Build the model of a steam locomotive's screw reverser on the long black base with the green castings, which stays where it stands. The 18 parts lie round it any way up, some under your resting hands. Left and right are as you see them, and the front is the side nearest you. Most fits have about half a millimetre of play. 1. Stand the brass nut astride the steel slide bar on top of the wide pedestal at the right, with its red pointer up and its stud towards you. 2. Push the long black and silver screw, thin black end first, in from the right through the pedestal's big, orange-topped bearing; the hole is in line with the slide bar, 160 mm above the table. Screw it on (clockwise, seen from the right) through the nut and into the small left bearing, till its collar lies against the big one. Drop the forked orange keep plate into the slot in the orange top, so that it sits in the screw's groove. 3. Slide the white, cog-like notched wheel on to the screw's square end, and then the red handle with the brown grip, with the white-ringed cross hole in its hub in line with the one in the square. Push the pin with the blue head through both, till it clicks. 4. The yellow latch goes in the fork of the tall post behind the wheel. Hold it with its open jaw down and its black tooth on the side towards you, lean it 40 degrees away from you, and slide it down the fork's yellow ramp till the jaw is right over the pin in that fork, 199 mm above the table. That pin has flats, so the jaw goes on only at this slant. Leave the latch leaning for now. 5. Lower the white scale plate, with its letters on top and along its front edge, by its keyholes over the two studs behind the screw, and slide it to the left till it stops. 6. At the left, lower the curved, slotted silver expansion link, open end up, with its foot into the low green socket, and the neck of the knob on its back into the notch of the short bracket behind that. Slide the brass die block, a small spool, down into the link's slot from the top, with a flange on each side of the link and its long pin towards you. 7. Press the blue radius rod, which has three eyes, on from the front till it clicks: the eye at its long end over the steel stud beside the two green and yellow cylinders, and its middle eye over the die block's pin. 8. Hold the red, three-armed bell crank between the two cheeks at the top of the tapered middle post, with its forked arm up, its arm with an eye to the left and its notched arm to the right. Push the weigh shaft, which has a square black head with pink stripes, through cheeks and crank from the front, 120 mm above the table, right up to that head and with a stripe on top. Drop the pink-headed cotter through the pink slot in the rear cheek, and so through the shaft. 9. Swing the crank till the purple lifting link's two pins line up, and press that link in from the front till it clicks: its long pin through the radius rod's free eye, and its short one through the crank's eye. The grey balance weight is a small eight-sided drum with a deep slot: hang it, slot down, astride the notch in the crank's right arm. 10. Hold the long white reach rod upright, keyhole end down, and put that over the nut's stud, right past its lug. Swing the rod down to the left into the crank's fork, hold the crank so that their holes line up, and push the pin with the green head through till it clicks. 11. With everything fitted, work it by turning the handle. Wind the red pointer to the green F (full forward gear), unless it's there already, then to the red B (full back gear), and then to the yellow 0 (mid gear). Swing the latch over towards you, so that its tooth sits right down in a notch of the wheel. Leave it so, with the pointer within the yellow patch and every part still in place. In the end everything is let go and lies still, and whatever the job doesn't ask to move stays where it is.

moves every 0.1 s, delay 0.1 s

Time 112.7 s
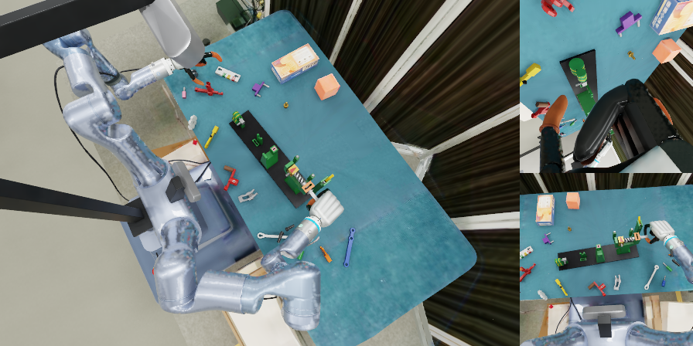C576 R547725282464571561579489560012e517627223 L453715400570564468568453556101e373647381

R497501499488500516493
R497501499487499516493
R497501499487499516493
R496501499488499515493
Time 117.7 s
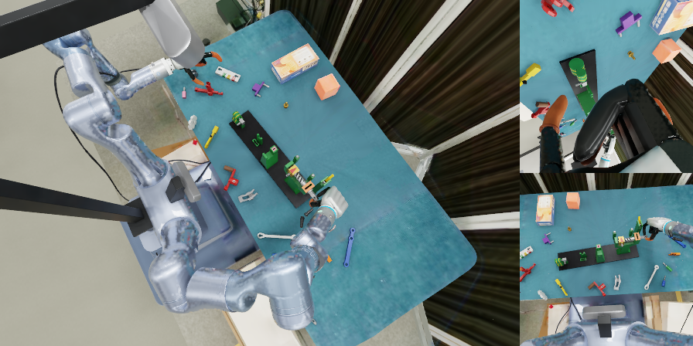C576 R547724282445569547578521559019e511614228 L453715400570564468568453556101e373647381

R499500500511499484500
R499501499513501486500
R499502497513501485500
R498502498512501485500
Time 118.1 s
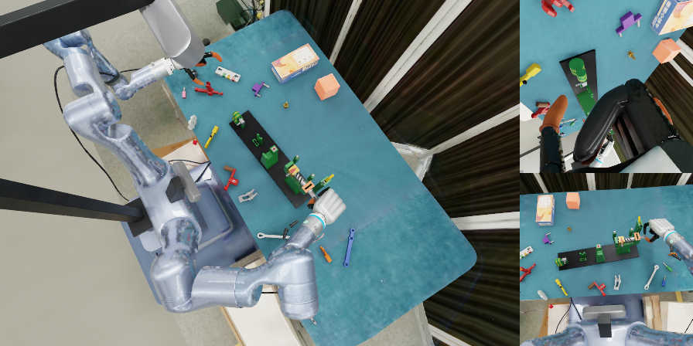C576 R548724283462572559579492561019e515623228 L453715400570564468568453556101e373647381

R497501500513501486500
R497500500513501486500
R498501499512501485500
R498501500513500485500
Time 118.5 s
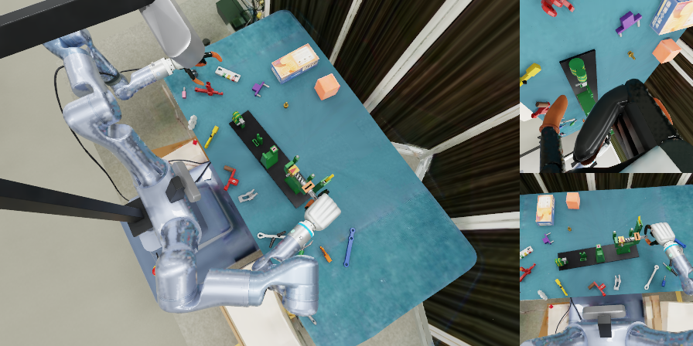C576 R547724282479567571574464557019e519644224 L453715400570564468568453556101e373647381

R498501500513500486500
R498501499512500485500
R498501500513500485500
R497502500513500485500
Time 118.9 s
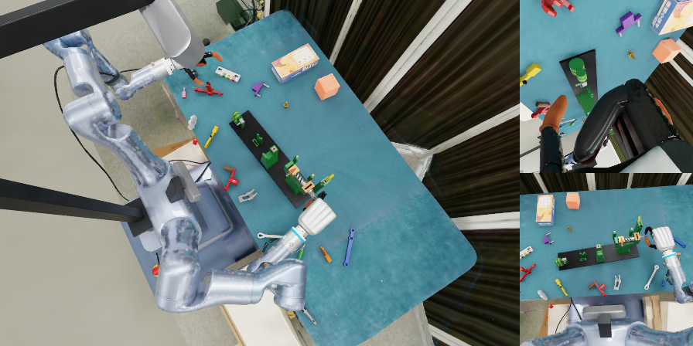C576 R547724282493557582562438548019e516666220 L453715400570564468568453556101e373647381

R497502500512501485500e474547487
R498501499507501492500e483527489
R499502498
hold
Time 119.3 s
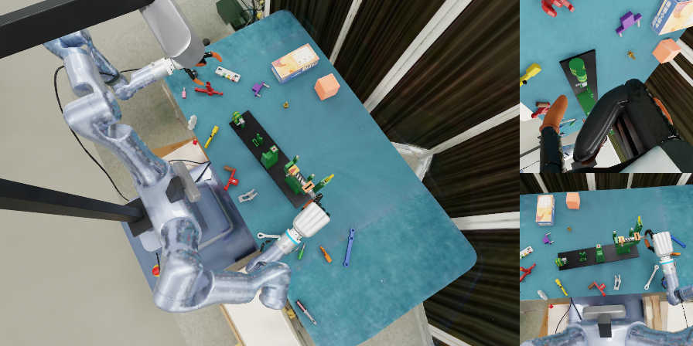C576 R547725282501546589551424539019e508681217 L453715400570564468568453556101e373647381

hold
hold
R501501500500500500494
R501502501500500500494
R501502501500500500482
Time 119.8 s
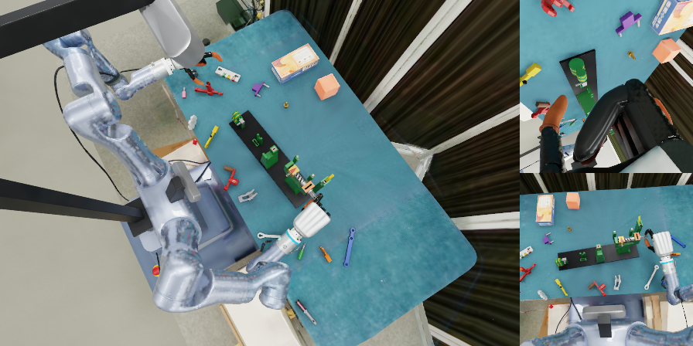C576 R547725282501546589551423539019e508681217 L453715400570564468568453556101e373647381

R500501501500500501484
R500501500500500501493
R501501500500500500493
R500501500500500500493
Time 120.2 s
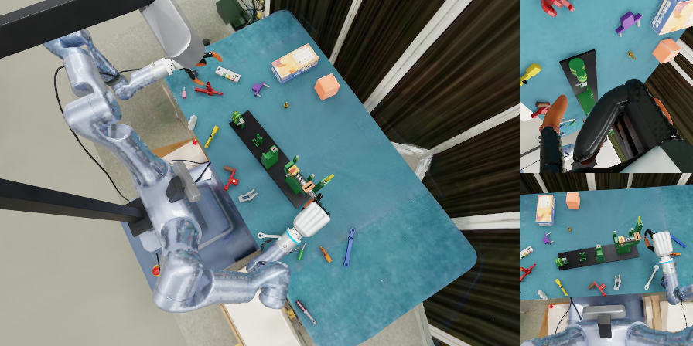C576 R547725283501546589551423539012e508681217 L453715400570564468568453556101e373647381

hold
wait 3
R500501499494500507493
R499501499489500513493
R499501500488500516493
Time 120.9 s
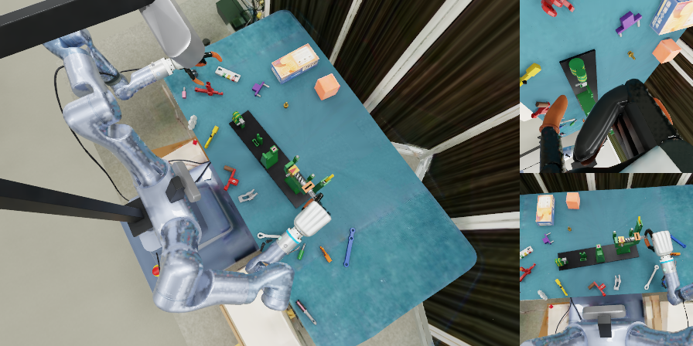C576 R547725283498550587556429542012e511676217 L453715400570564468568453556101e373647381

R499501500488500516493
R498501499488500516493e513453496
R498501499488499515493e509452497
R498501500488499516493
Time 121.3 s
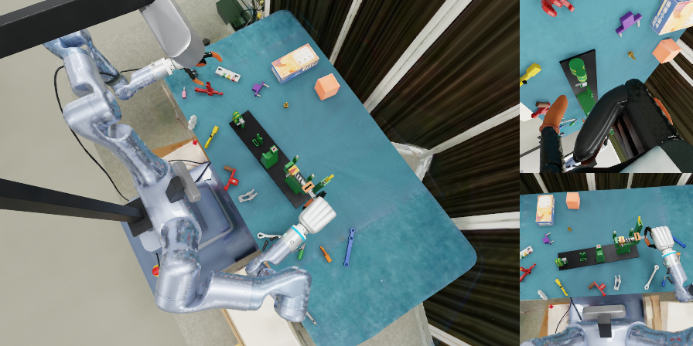C576 R547725283486562577570451552012e518657217 L453715400570564468568453556101e373647381

R498501500487500516493
R498501500487500516493
R498501500488499516493
R498501500488499516493
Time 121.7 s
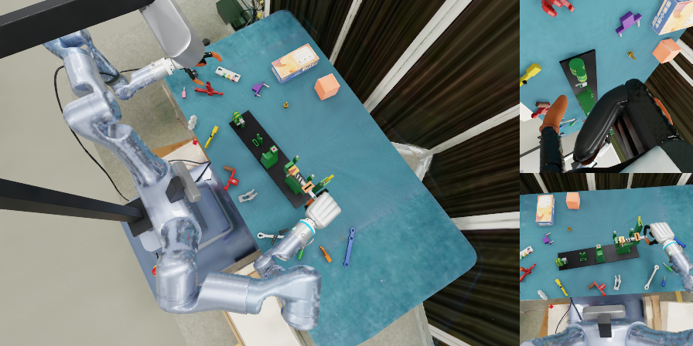C576 R546725283470569566578478558012e518636220 L453715400570564468568453556101e373647381

R498501500487500516493
R498502499492500509493
R498502499497499503493
R498502499
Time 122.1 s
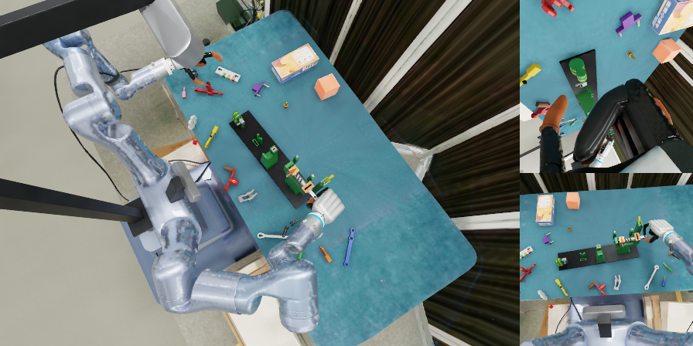C576 R546725283459571557580498560012e515621224 L453715400570564468568453556101e373647381

R498502499
R498502499
R498502499
R498501499
R498501499
R498502500
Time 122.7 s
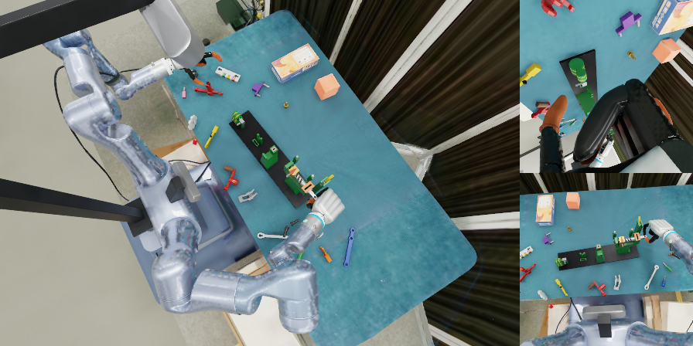C576 R546725283459571557580498560012e515621224 L453715400570564468568453556101e373647381

R498502500
R498501500
R499501501
R499501502
R500500500
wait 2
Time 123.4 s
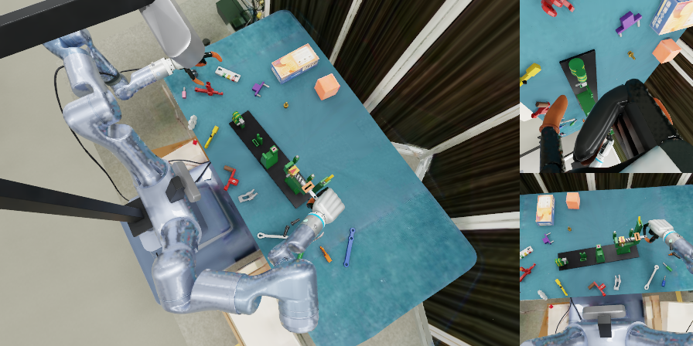C576 R547725283458571557580499560012e515621224 L453715400570564468568453556101e373647381

hold
hold
R500500500500500500518
R500500500500500500518
R500500500500500500509
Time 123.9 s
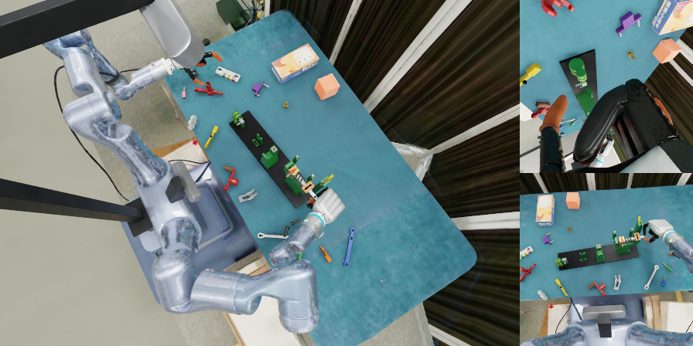C576 R546725283458571556580499560015e515621224 L453715400570564468568453556101e373647381

hold
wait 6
R503490496
R506480491
R510490480500501499500
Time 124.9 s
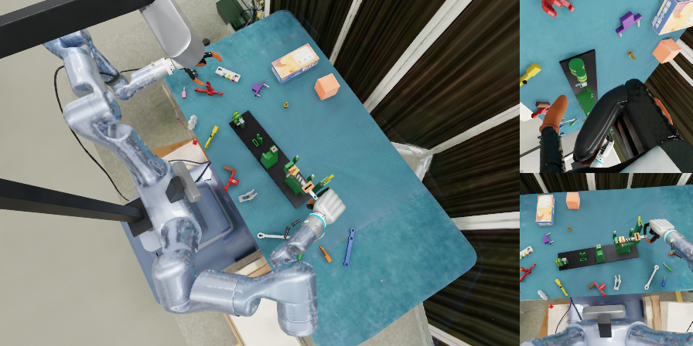C576 R547722282458571557580499560019e514619222 L453715400570564468568453556101e373647381

R511506471
R510513470499501500500
R510515471498502499500
R509518472
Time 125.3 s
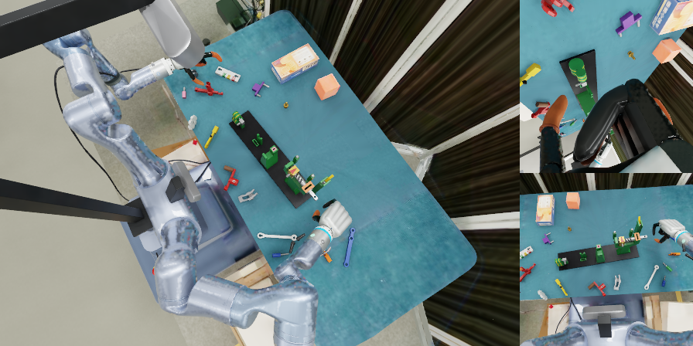C576 R551724271460571557581499559019e513620215 L453715400570564468568453556101e373647381

R509520470499502500500
R505513481
R505513482
R508516477499501499500
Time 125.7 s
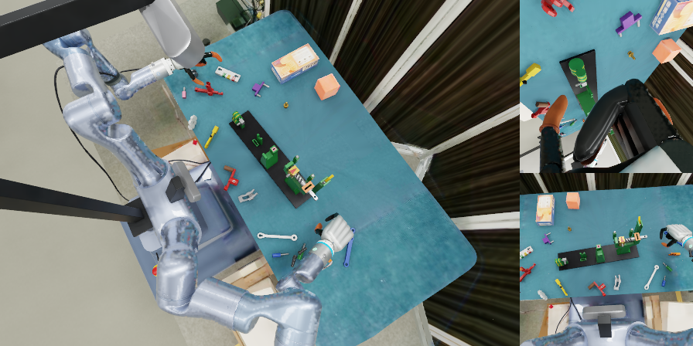C576 R554730262461572557582499557019e514625211 L453715400570564468568453556101e373647381

R509521469
R505513482
R505512482499501500500
R508516477
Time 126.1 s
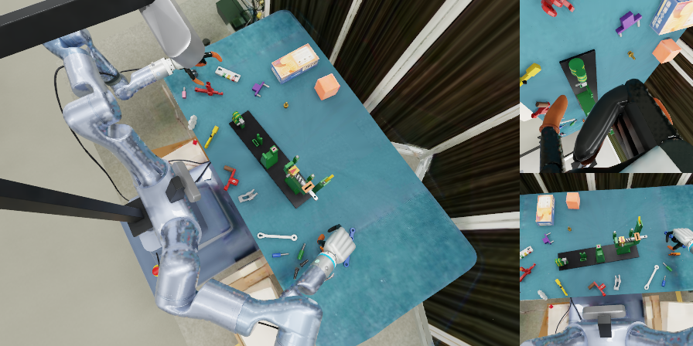C576 R557736252462573557583499556019e515631207 L453715400570564468568453556101e373647381

R509521469499502500500
R504514481
R504513483499500499505
R508516477499501499505
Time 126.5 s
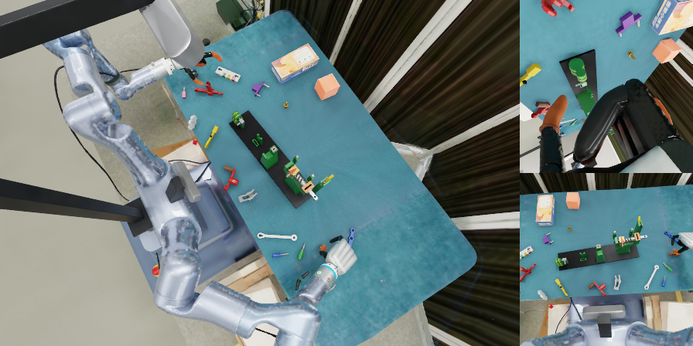C576 R560742243464573557584499554019e515637203 L453715400570564468568453556101e373647381

R508521469
R504513482
R503512485
R505514485500501499500
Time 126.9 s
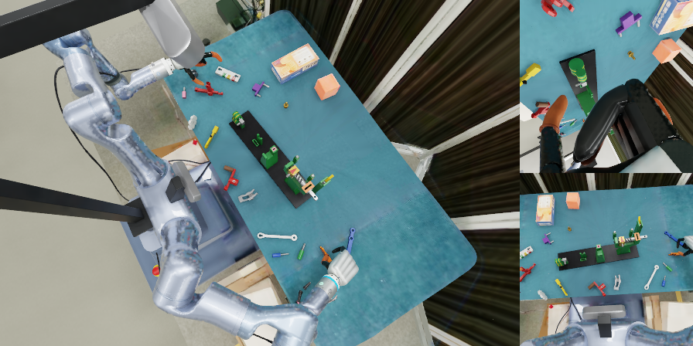C576 R563748234465574557585499553020e514644200 L453715400570564468568453556101e373647381

R503516482
R502513488
R502510490
R499509497
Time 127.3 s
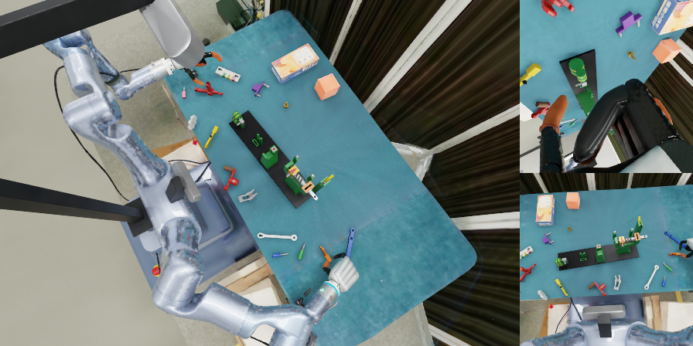C576 R565754228466574558586499552020e513650199 L453715400570564468568453556101e373647381

R498508501
R498507503
R499506502e498504496
R499506503e498504496
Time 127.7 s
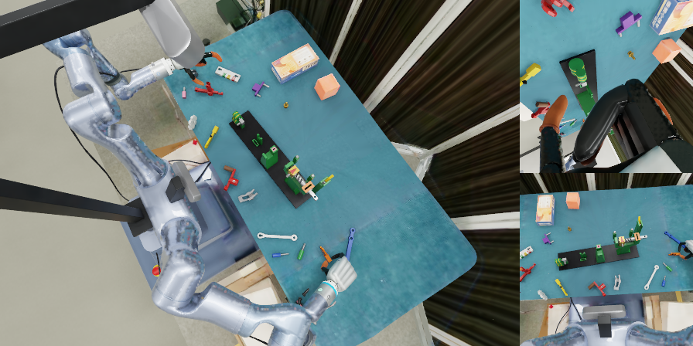C576 R564757229466575557585499552020e513653199 L453715400570564468568453556101e373647381

R498507503
R498505502
R500502500
hold
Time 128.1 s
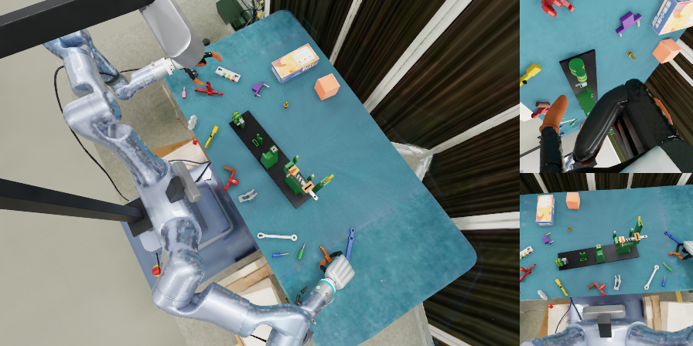C576 R563759230466574557585499552020e512655198 L453715400570564468568453556101e373647381

hold
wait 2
R499502502
R498504503
R497505504
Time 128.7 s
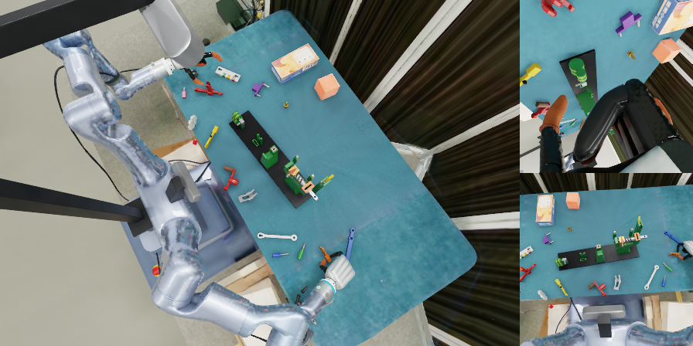C576 R564759230466575557585499552020e512655198 L453715400570564468568453556101e373647381

R498504503
R498503502
R499503502
R499502502
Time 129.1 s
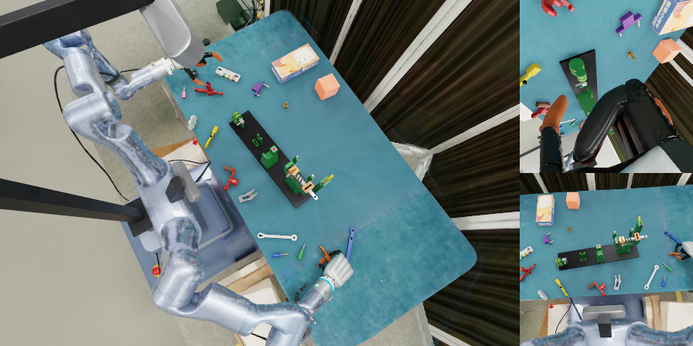C576 R563761231466575557585499552020e512656198 L453715400570564468568453556101e373647381

hold
hold
hold
R499501500499500500492
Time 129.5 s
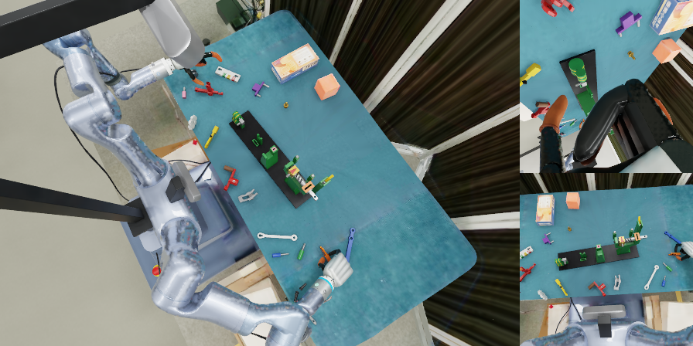C576 R563761231466575557585499552020e512657198 L453715400570564468568453556101e373647381

R499502501499500500492
R500501502500500500483
R501500502500499500485
R500500501500499500491
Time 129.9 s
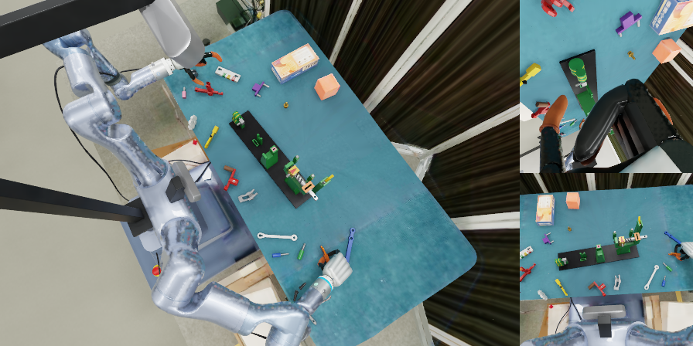C576 R562762231466575557586499552013e512657199 L453715400570564468568453556101e373647381

R500500500500499500491
R500500500500500500491
hold
hold
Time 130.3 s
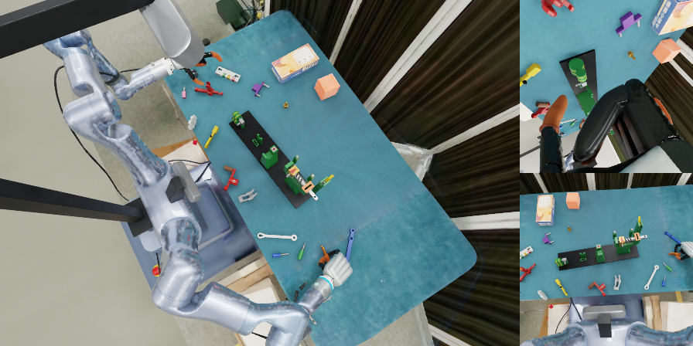C576 R563762231466575557585499552013e512657199 L453715400570564468568453556101e373647381

hold
hold
R499489501
R499477501
R500465508500498496492
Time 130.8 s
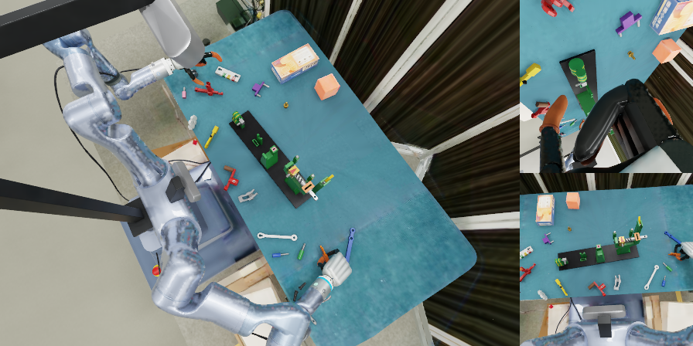C576 R561759232465575557585500552013e512654198 L453715400570564468568453556101e373647381

R497461515499496492492
R496467519499493488492
R497475517498492486492
R495480517498491486492
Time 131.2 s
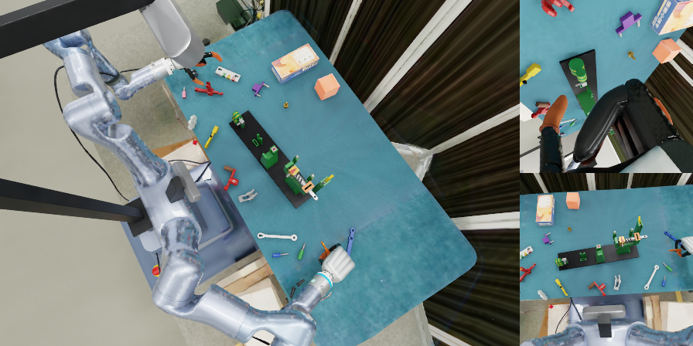C576 R560746237471581551580491560013e513644197 L453715400570564468568453556101e373647381

R495481516499491485492e496501492
R495482516499491485492e495504491
R494483516498491485492
R493483517498491485492
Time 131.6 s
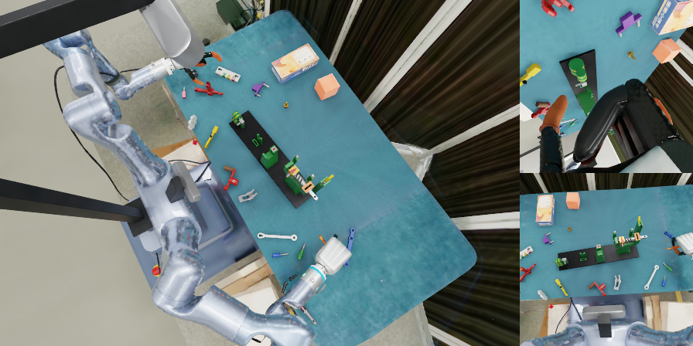C576 R558738243484588544567477571013e511644195 L453715400570564468568453556101e373647381

R493483517499491486492
R493484517498491486492
R493484517498490485492
R492485517499490485492
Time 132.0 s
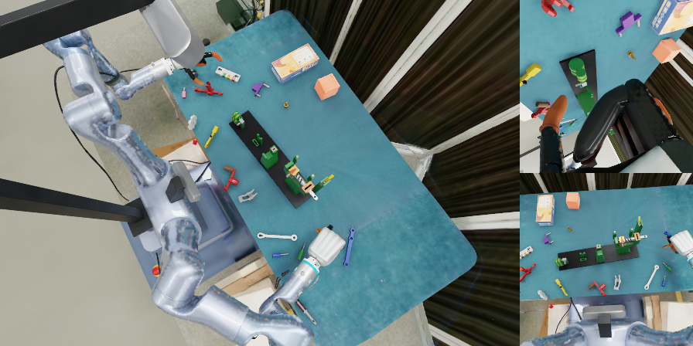C576 R556731250499592539550467580013e511646195 L453715400570564468568453556101e373647381

R493485515498491485492
R493486515497491485492
R493486516498490485492
R492487517498489486492
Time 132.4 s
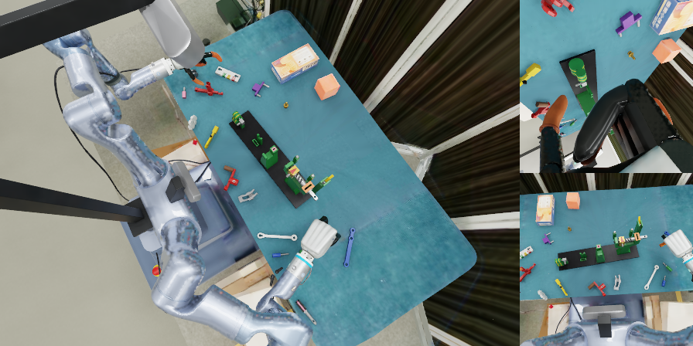C576 R554725257516592536530461587013e511649195 L453715400570564468568453556101e373647381

R493486517497490485492
R493486517497490485492e499504499
R493487517498490485492e499504499
R494488515497490485492
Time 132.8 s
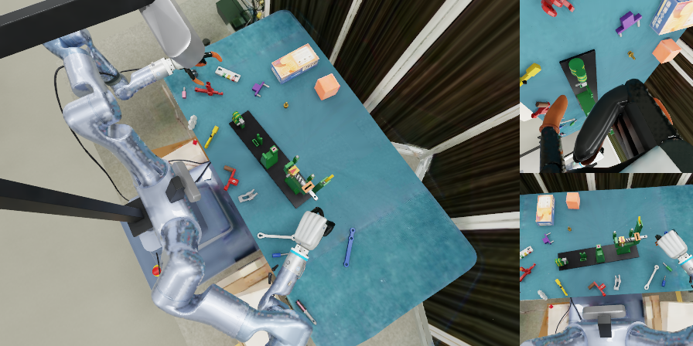C576 R551719264531588535508461592013e512650196 L453715400570564468568453556101e373647381

R493488516497490485492
R493488517498490485492
R493489517498490485492
R493489517497490485492
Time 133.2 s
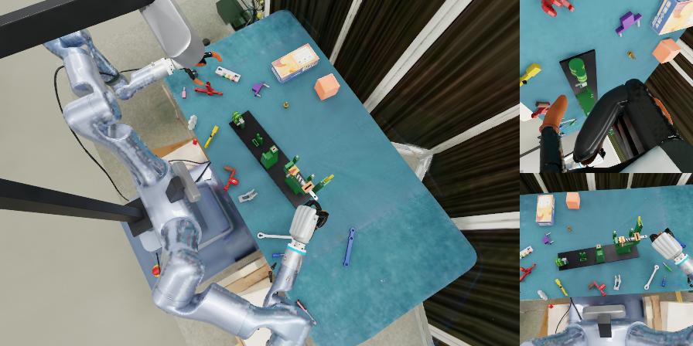C576 R549714270546581536487466593013e513652198 L453715400570564468568453556101e373647381

R493489516497489485492
R493490516497489485492
R493490516497490485492
R492490517497490485492e501499503
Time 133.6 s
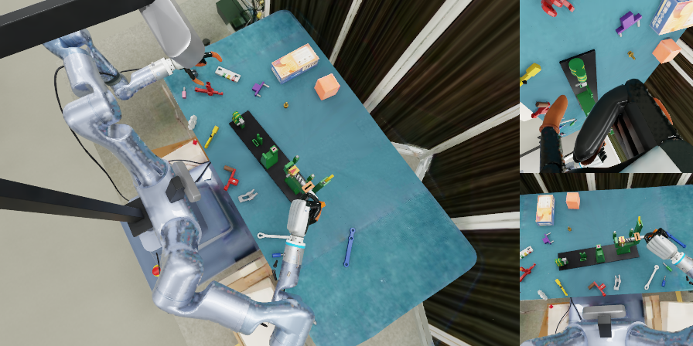C576 R546710277558571540466476591013e514651201 L453715400570564468568453556101e373647381

R493491516497490485492e501498503
R495491515497490484492
R494491516497490484492
R493492518497491487492
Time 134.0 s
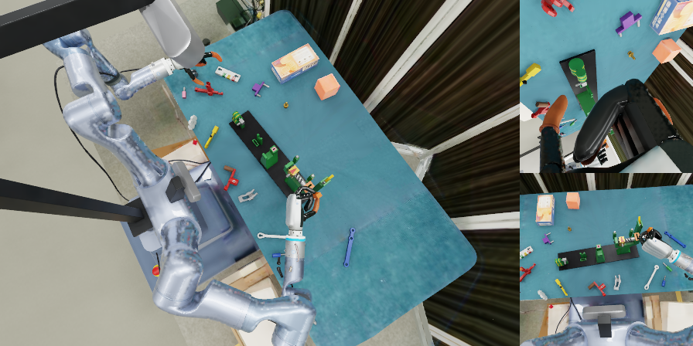C576 R544706283566559546450489586013e515650204 L453715400570564468568453556101e373647381

R493495517497493490492
R495495513498495492492
R497497509499497495492
R498502506500498497492
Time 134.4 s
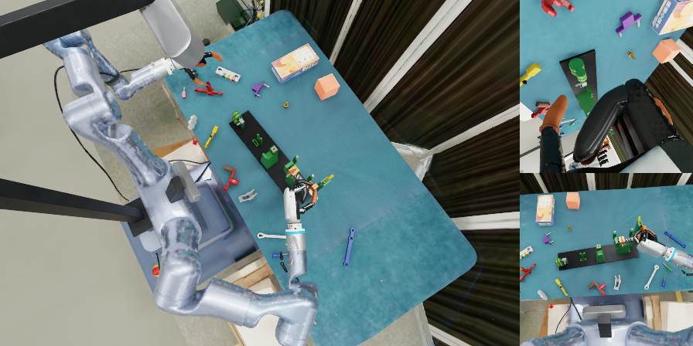C576 R542703289570551550442499581013e516649207 L453715400570564468568453556101e373647381

R498506504
R498507503
R499507503
R499507503
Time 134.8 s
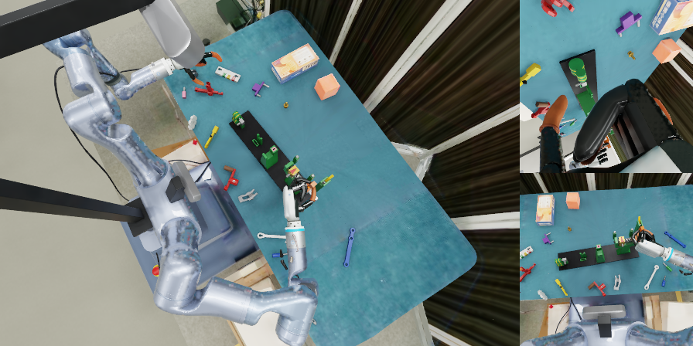C576 R541705291570550551441500581013e517651208 L453715400570564468568453556101e373647381

R499507502e498507497
R500505501e498504496
R500502500
hold
